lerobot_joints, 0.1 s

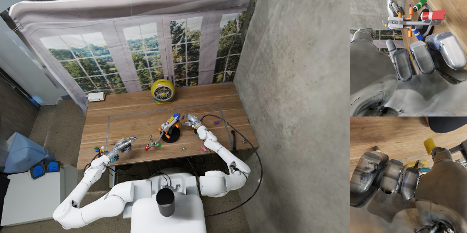R joints -41 -53 -37 -107 3 -20 0, 612 -135 105, 20 64 -74, -95 31 1, 29, tips -37 -146 238, -35 -184 238, -11 -149 138, 8 -150 135, 28 -154 126. L joints 106 68 -18 -112 -75 -3 -23, 414 226 222, 8 -97 22, 66 -11 -74, 26, tips -53 149 232, -51 183 232, -27 152 133, -6 155 129, 17 164 122. Camera -182 -35 1406, 55 -3 -84, -7 -100 -1
{"right_j1.pos": -40.7, "right_j2.pos": -53.1, "right_j3.pos": -37.4, "right_j4.pos": -106.8, "right_j5.pos": 2.8, "right_j6.pos": -20.1, "right_j7.pos": 0.3, "right_grip.pos": 31, "right_thumb_x.pos": -37.2, "right_thumb_y.pos": -145.8, "right_thumb_z.pos": 238.0, "right_index_x.pos": -35.4, "right_index_y.pos": -183.6, "right_index_z.pos": 238.3, "right_middle_x.pos": -11.1, "right_middle_y.pos": -148.7, "right_middle_z.pos": 138.0, "right_ring_x.pos": 8.4, "right_ring_y.pos": -149.7, "right_ring_z.pos": 135.2, "right_little_x.pos": 27.5, "right_little_y.pos": -154.4, "right_little_z.pos": 126.1, "left_j1.pos": 106.5, "left_j2.pos": 67.8, "left_j3.pos": -17.6, "left_j4.pos": -111.9, "left_j5.pos": -75.4, "left_j6.pos": -3.4, "left_j7.pos": -22.6, "left_grip.pos": 27, "left_thumb_x.pos": -52.8, "left_thumb_y.pos": 149.4, "left_thumb_z.pos": 232.2, "left_index_x.pos": -51.2, "left_index_y.pos": 182.7, "left_index_z.pos": 232.1, "left_middle_x.pos": -26.5, "left_middle_y.pos": 151.8, "left_middle_z.pos": 133.2, "left_ring_x.pos": -5.7, "left_ring_y.pos": 155.1, "left_ring_z.pos": 129.0, "left_little_x.pos": 16.7, "left_little_y.pos": 163.7, "left_little_z.pos": 121.9}

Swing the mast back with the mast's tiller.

{"right_j1.pos": -40.1, "right_j2.pos": -51.5, "right_j3.pos": -38.6, "right_j4.pos": -105.3, "right_j5.pos": 1.6, "right_j6.pos": -19.7, "right_j7.pos": -0.2, "right_grip.pos": 34, "right_thumb_x.pos": -37.1, "right_thumb_y.pos": -146.1, "right_thumb_z.pos": 237.9, "right_index_x.pos": -35.2, "right_index_y.pos": -183.2, "right_index_z.pos": 238.2, "right_middle_x.pos": -11.1, "right_middle_y.pos": -148.7, "right_middle_z.pos": 138.0, "right_ring_x.pos": 8.4, "right_ring_y.pos": -149.7, "right_ring_z.pos": 135.3, "right_little_x.pos": 27.5, "right_little_y.pos": -154.4, "right_little_z.pos": 126.1, "left_j1.pos": 106.5, "left_j2.pos": 67.8, "left_j3.pos": -17.6, "left_j4.pos": -111.9, "left_j5.pos": -75.4, "left_j6.pos": -3.4, "left_j7.pos": -22.6, "left_grip.pos": 30, "left_thumb_x.pos": -52.4, "left_thumb_y.pos": 150.3, "left_thumb_z.pos": 232.0, "left_index_x.pos": -51.1, "left_index_y.pos": 182.6, "left_index_z.pos": 232.1, "left_middle_x.pos": -26.5, "left_middle_y.pos": 151.8, "left_middle_z.pos": 133.2, "left_ring_x.pos": -5.7, "left_ring_y.pos": 155.2, "left_ring_z.pos": 129.0, "left_little_x.pos": 16.7, "left_little_y.pos": 163.7, "left_little_z.pos": 121.9}
